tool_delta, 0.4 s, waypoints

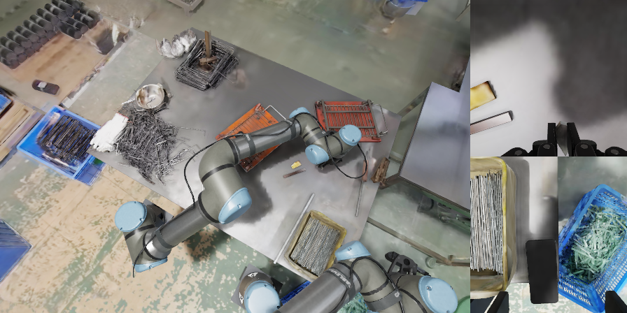R 459 944 -94, 0 100 0, 87 0 -50, 88. L 407 1086 383, 0 100 0, 100 0 2, 13. Camera 1150, 0 93 37, 100 0 0

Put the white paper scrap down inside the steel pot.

R500500500 L569356486500500500487
